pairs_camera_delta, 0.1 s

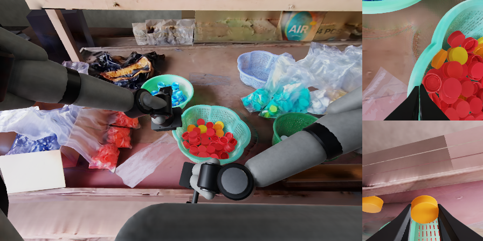R 60 186 564, 11 36 93, -96 -19 19, 29. L -20 15 649, 32 25 91, 95 -12 -30, 1. Base. Camera 564, 0 -69 -72

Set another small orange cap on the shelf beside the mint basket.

R: position x=+1 y=+2 z=+5 rotation rx=+0.0 ry=+0.1 rz=+0.2 grip=-4 | L: position x=+0 y=+0 z=+0 grip=-1 | base forward=+0 left=+0 turn_left=+0.0
